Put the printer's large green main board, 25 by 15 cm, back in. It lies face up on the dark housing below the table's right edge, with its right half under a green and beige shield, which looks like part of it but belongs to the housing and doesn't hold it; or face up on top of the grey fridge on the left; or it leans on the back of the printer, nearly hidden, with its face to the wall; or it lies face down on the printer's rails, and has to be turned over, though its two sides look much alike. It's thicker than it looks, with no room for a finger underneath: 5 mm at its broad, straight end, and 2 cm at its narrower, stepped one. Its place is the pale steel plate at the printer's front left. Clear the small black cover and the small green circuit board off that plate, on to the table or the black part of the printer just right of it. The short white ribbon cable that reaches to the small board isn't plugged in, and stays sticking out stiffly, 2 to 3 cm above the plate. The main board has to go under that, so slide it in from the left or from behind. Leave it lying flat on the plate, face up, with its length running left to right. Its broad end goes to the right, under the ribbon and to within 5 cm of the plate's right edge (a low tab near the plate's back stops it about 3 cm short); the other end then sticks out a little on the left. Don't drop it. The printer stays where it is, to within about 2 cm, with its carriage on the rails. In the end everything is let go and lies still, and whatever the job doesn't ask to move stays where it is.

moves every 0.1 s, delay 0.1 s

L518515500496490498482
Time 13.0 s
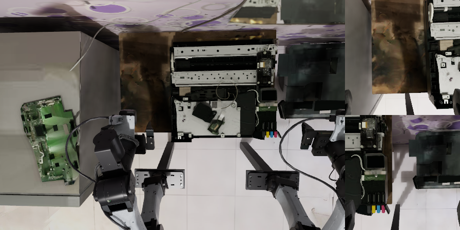C598 R594701221502588548600497501098 L461700223505588547600495499098

L537529500491480495482
L548540499488471493492
L545540500488463493500
L543543501487458494500
L544544502487457494500
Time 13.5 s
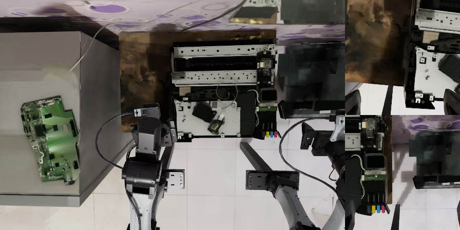C598 R594701221502588548600497501098 L478711223505593536599490514081

L546543502488457494500
L547543502488457494500
L548543501488457494500
L550543501488458494500
L553542501488459493500
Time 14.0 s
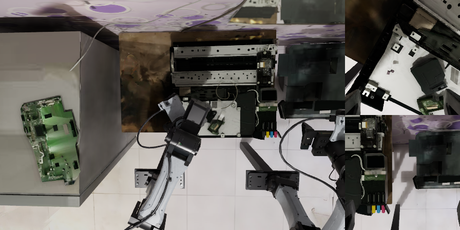C598 R594701221502588548600497501098 L499730224499599516582492557081

L556540501488460492500
L540522502493470493500
L523507501497481494500
L511495502501489496500
L508494504502494497500
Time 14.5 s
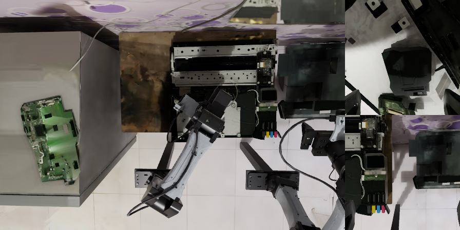C598 R594701221502588548600497501098 L514746224500600500553500585081

L507494504502497497500
L506495503502499497500
L505496502
L503497501
L502497501
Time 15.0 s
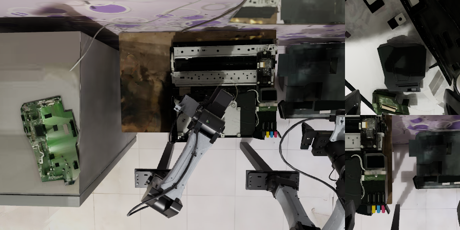C598 R594701221502588548600497501098 L516745225502600501548498588081

hold
hold
hold
L499514499
L498529499
L494531494
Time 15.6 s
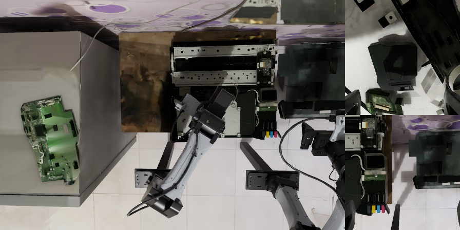C598 R594701221502588548600497501098 L517746227505600505548494587081

L491527490497500503500
L493523493497500502500
L493523493497500502500
L493522493497500502500
L493518492497500503500
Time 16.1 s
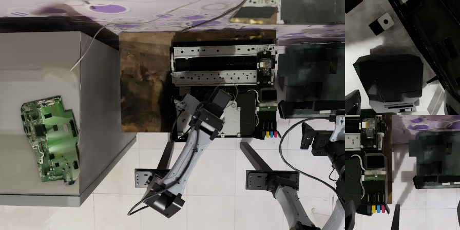C598 R594701221502588548600497501098 L517755227505600505548493587081

L493513492496500503500
L493510494497500503500
L494510494497500503500
L494510494497500503467
L494510494497500503467
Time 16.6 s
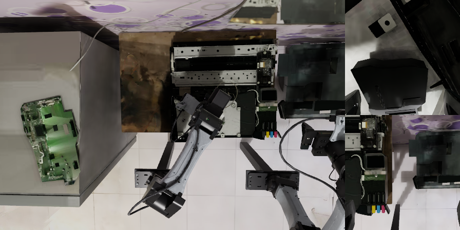C598 R594701221502588548600497501098 L517756226505600505548494587072

L495509495497500502485
L495508495498500502492
L495508496498500502492
L495508496497500502492
L494498496497500502490
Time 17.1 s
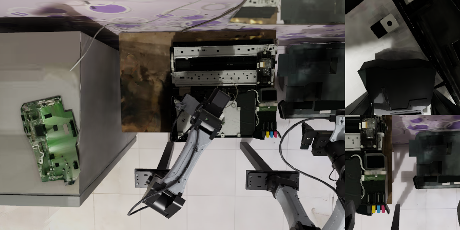C598 R594701221502588548600497501098 L517757226505600505548494587056

L493488496497500502490
L494478497
L497469502
L502472509504500498490
L502480509504500498490
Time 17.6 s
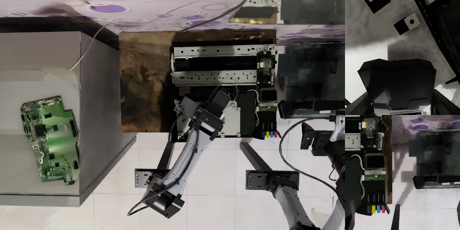C598 R594701221502588548600497501098 L515753223501600499548500588056

L500486507504500498490
L501487507504500498490
L501487507504500498490
L501487507504500498490
L500488506503500498490
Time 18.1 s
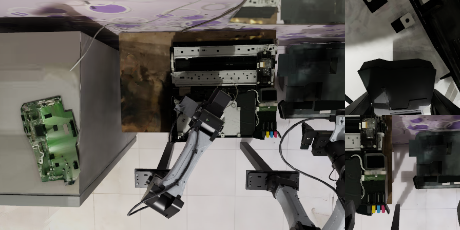C598 R594701221502588548600497501098 L515752224502600500548499588056

L499491504
L499493502
L500495501
L500497501
hold
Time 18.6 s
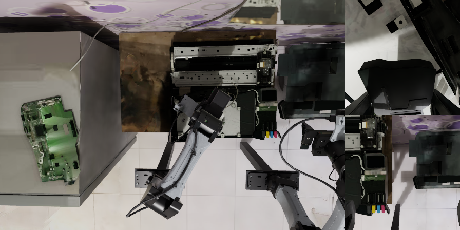C598 R594701221502588548600497501098 L515749225503600502548497588056

hold
hold
L478500499500503500490
L456499498500505500490
L439500494500508501490
L436503492499511501490
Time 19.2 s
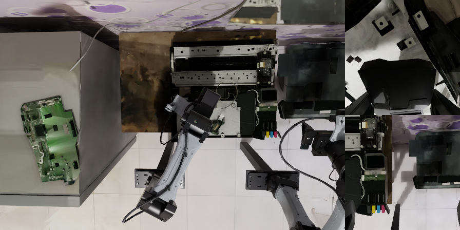C598 R594701221502588548600497501098 L506747225504600504548495588056

L437507491498513502490
L438508492498514501490
L439509492498515501490
L439510492498516501490
L449526492498515501490
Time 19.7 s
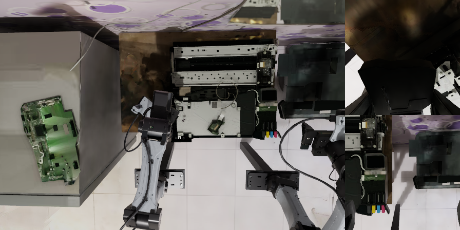C598 R594701221502588548600497501098 L481746223504600504553495584056

L457541492498514500490
L476558489496512500490
L490566488495509500490
L500564487494506500490
L503559486492504499490
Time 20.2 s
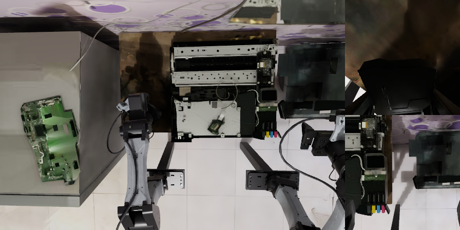C598 R594701221502588548600497501098 L464759223503600509563492577056

L503546487493502499490
L502538488493501499490
L502527488494501499490
L502520488494501499490
L502516489495500499516
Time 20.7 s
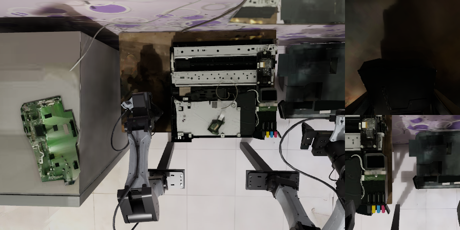C598 R594701221502588548600497501098 L464773222503600506565494576056

L502515490495500499517
L502515490495500499511
L502515489495500499500
L502512491496500499500
L502507495
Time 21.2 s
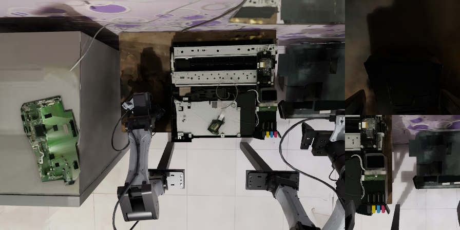C598 R594701221502588548600497501098 L464776220503600503565496576071

L502484499
L501463499
L501445505
L500433516508500501500
L500431516509500501500
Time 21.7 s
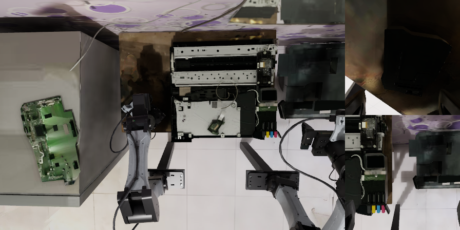C598 R594701221502588548600497501098 L465768216504600495565501576071

L500433513507500500500
L521450508507512500495
L542466504507524500495
L559477496505533499500
L561478495505535499500
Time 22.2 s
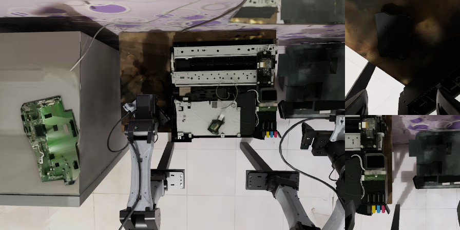C598 R594701221502588548600497501098 L470751218504600498572499569067

L561477495505535499500
L562477495505536498500
L562478494505536498500
L562482494503536498500
L562489493501536499500
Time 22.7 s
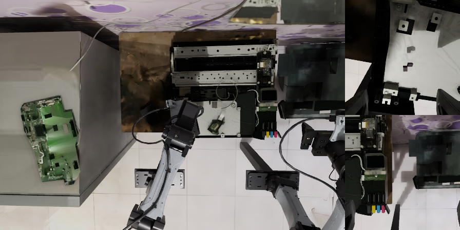C598 R594701221502588548600497501098 L499745215504600498598497520067

L562493492501536499500
L562496491501537499500
L562497491501537499500
L542497494501526499500
L521496497501514499500
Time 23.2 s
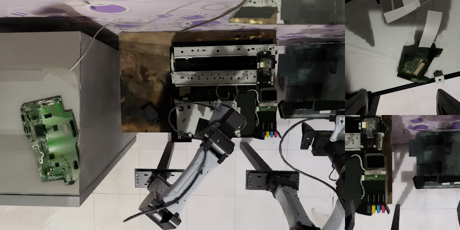C598 R594701221502588548600497501098 L525745211502600496596497472067

L507493500501506498500
L505491502502503498500
L505492502
L505492502
L503493502
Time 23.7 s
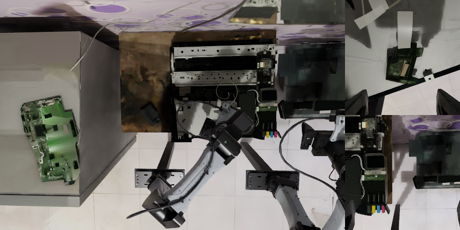C598 R594701221502588548600497501098 L527745211502600496593497464067

L502495500
L501497500
hold
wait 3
L499514499500502500500
L498529500500504500500
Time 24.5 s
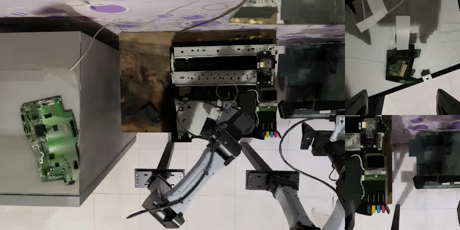C598 R594701221502588548600497501098 L528744211503600497593496463067

L496532498499504501500
L493530495498503502500
L494529497498502502500
L494528496498501502500
L494527496498501502500
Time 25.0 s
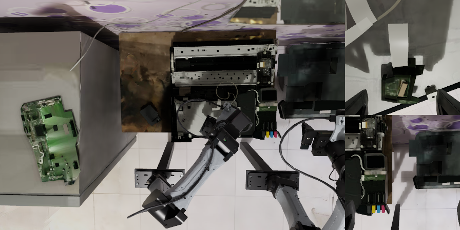C598 R594701221502588548600497501098 L528752212504600499591495460067

L494522496498500502500
L493516496497500503500
L494513497497500503500
L495512497497499502500
L495512497498499502500
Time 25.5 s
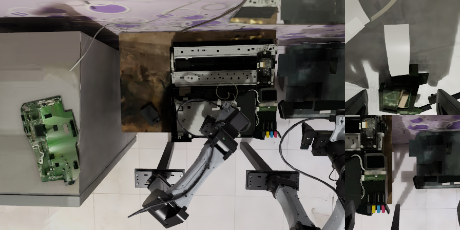C598 R594701221502588548600497501098 L528756212505600499591495459067

L495511497498499502500
L495510498498499502461
L497506499499499501461
L499503500499500501482
L499503500499500500491
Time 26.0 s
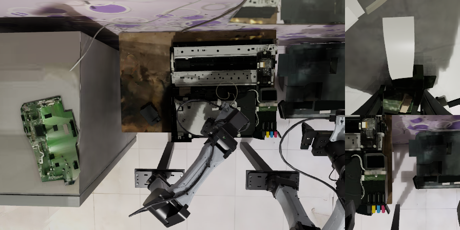C598 R594701221502588548600497501098 L527759211503600497591496459037

L499502500500500500491
L499502500500500500491
L498492499
L497482497
L497473496
L500463498
L505466503504500496490
L507472505505500495490
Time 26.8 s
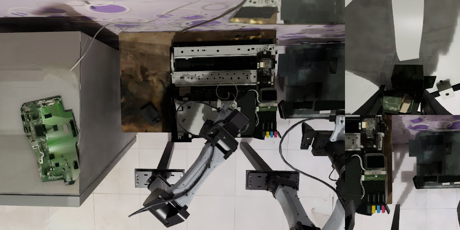C598 R594701221502588548600497501098 L525756208499600493591498459037

L506478504504500496490
L505480503504500496490
L505481503504500496490
L505482503504500496490
L504483503504500496490
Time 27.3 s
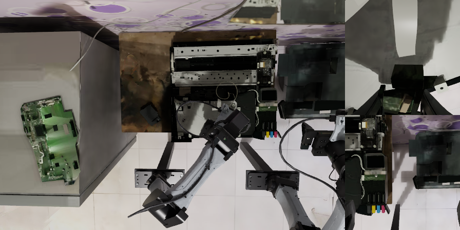C598 R594701221502588548600497501098 L526753209500600494591498459037

L503488502503499497490
L501495500
hold
hold
hold
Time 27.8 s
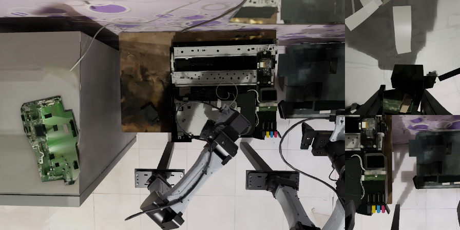C598 R594701221502588548600497501098 L527749210503600497591496459037

L478500508500495500490
L457500517500491500490
L439500523499488501490
L435503523499489501490
L435506520498491502490
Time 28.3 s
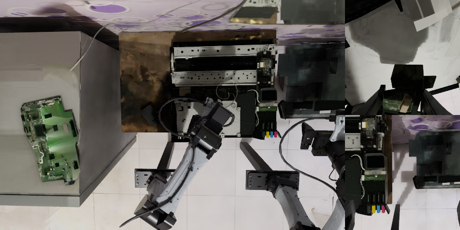C598 R594701221502588548600497501098 L513747217505600499596495472037

L436507519498492502490
L437506519498492501490
L436506519498492501490
L437506520497492501490
L439506522497493501490
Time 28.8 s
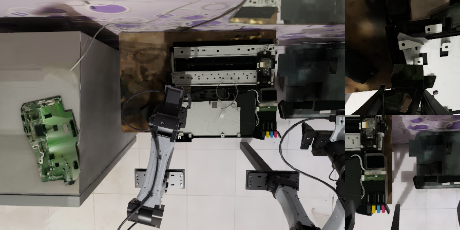C598 R594701221502588548600497501098 L486747226504600501600496493037

L447521526498495501490
L454537526497496500490
L472556522497499500490
L486567517496501500490
L496567505494503500490
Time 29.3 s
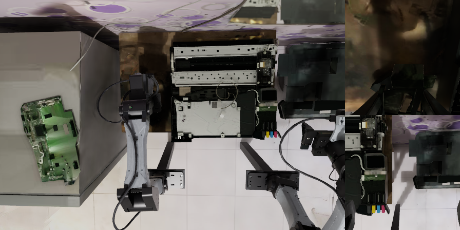C598 R594701221502588548600497501098 L466756238504600504600496506037

L499564498492503500490
L500551494493503500490
L500542491494503500490
L499530489495502500490
L499522489495502500490
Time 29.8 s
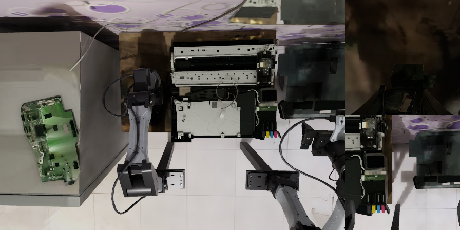C598 R594701221502588548600497501098 L465773241504600503600496505037

L499517490495502500515
L500517491495502500515
L500517491495502500510
L499517491495502500500
L499514492496502500500
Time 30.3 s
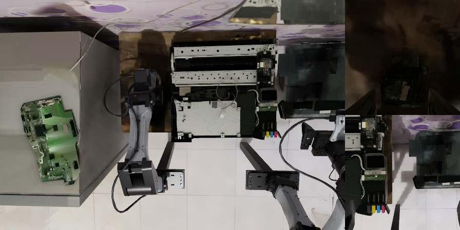C598 R594701221502588548600497501098 L465775240504600501600496505051

L500508495
L500483498
L500463500
L499444505
L499430516508500501500
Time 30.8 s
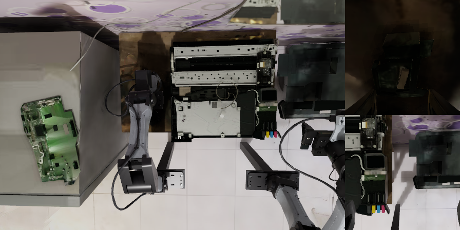C598 R594701221502588548600497501098 L466775235505599491600495503051

L499424516510500501500
L499426514509500501500
L499441513515499499535
L498453515522498498535
L497451513529498498516
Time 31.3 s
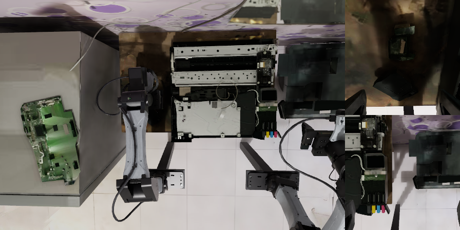C598 R594701221502588548600497501098 L465752239504600499600496503078

L496447509532498497500
L497438505534499497500
L498433503535499498500
R492500506503494498460 L499427500535500499500
R484501513506487496460 L499423496534500500500
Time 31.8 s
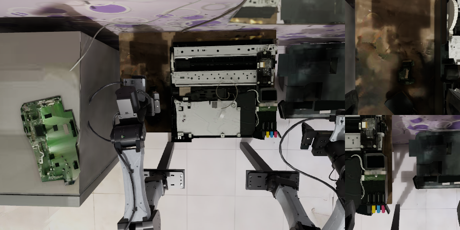C598 R594701222502587549600497501088 L463730244503590544600495503086

R471502518510479494471 L496420496527496502500
R461501518512473492489 L494419497521491503500
R455500515514470491495 L490415497518486503500
R452499513515468490500 L486410493519481503500
R450500509515468491500 L483409485520478502500
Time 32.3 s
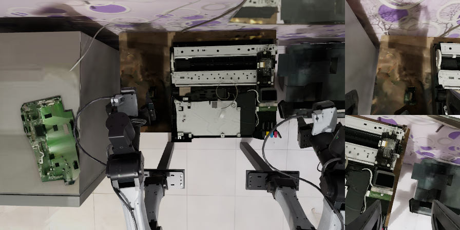C598 R582702230493578562595487527049 L460701244495572570600499509086

R448500507515468491500 L479411477520475501500
R446500502516468491500 L471421468519470500500
R445499499517468491500 L464430463517466499500
R445498494518469491500 L457448463513462499500
R445498491518469491500 L452460466512460499500
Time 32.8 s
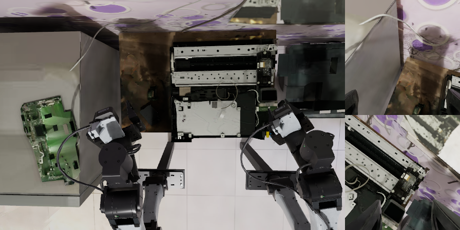C598 R564702234475564572578469554049 L453675237472559576594499535086

R445498485518470492500 L449477470508459500500
R445498482519470492500 L447485470505458500500
R453498481517474494500 L454486472505463502500
R462499481515479494500 L461485475507468503500
R477500486509486496500 L475486480507478503500
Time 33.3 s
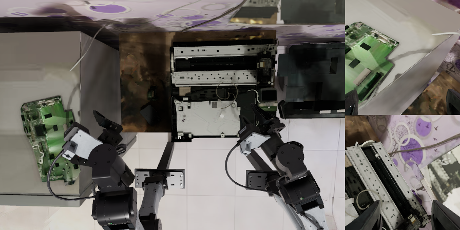C598 R542701230450546573549445568049 L435668226438556555566499575086

R488501491505492497500 L486486484506486502500
R495499495502496499500 L493487488506492501500
R495499495502496499500 L495488490505495501500
R495499495501497500500 L496490491505496500500
R495499495501497500500 L497490492505496500500
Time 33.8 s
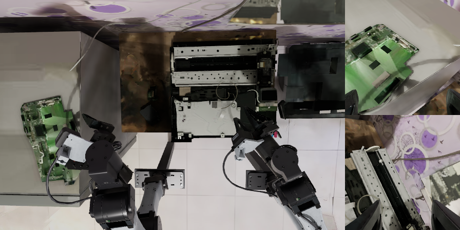C598 R539702229446544572543441568049 L431667224430553548556499583086

R496499496 L498492493504497500500
R498500498 L499494494502498500500
R499500499 L500497496
L500497498
hold
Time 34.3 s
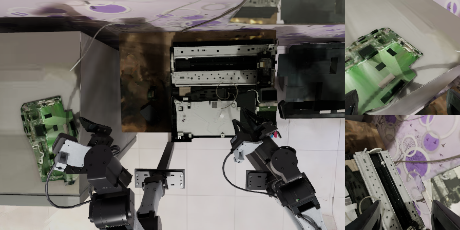C598 R538701228444543571541440569049 L430665222429552547553496585086

hold
hold
hold
L488501500500496500500
L476500500500491500500
L461502500499485499500
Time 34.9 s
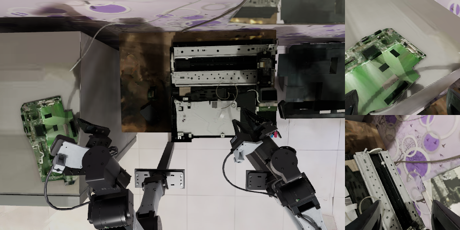C598 R538701228444543571541440569049 L428664220427551545550496586086

L453504502499483499500
L449508498498481498500
L449507494499481498500
L450507490500482499500
L450507487500482499500
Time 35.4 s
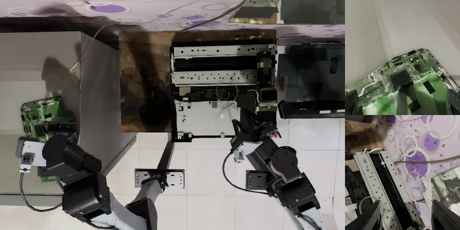C598 R538701228444543571541440569049 L407665217419553524525496597086

L451508484500483499500
L452510482499483499500
L461511484499486498500
L468510487499489498500
L480519494500494493500
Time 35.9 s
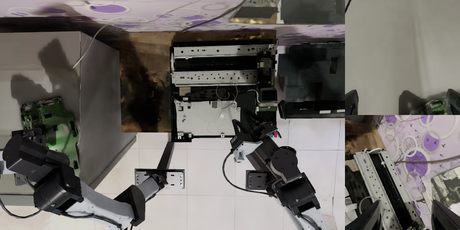C598 R538701228444543571541440569049 L388667208416554503501496600086

L488529500500497488500
L494532506501500487500
L496531510502501489500
R489496501504495499500 L498526509502502492500
R478492503508490497500 L499523507501502495500
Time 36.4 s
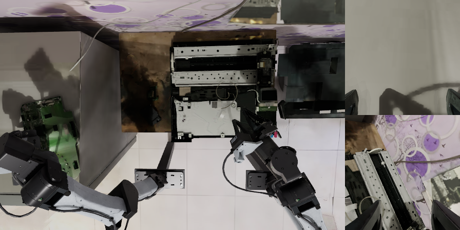C598 R538701228444542571541440568049 L383676206422563497495498600086

R463490502512483495500 L502514504502502497500
R454489503515479493500 L506508499503501499500
R449484501518477493500 L506504499
R448479498520477493500 L504504500
R448476495522477494500 L508504504
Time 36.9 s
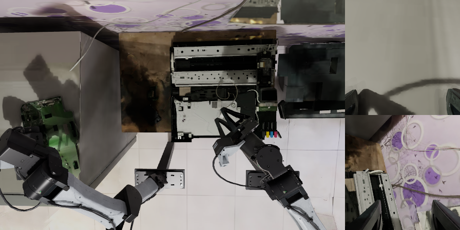C598 R524699229432535564525429565049 L382681207424565498495497600086

R448476493523478495500 L514505507
R449478490523478495500 L518505508
R449480488524479496500 L522505509
R449480485524479497500 L522505510
R449482483524480497500 L522506510
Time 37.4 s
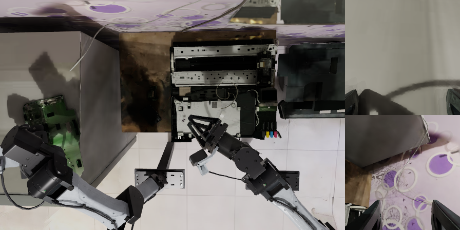C598 R501692226414520547503410544049 L386680208423564499495496600086

R450483480525480498500 L521506510
R451483478525481499500 L521507510
R460486480522484499500 L516507508
R467487483519487500500 L511507506
R480489491513492500500 L508507505500502497500
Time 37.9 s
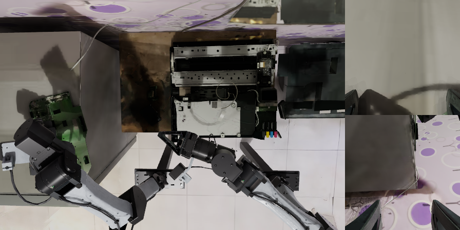C598 R483687218405509528495401516049 L392680210423564498494496600086

R488491496508496500500 L507507505500502497500
R494492500504498501500 L507507505500502497500
R495492501503499501500 L506507504500502497500
R495492501 L504507504500502497500
R495493502 L502507503
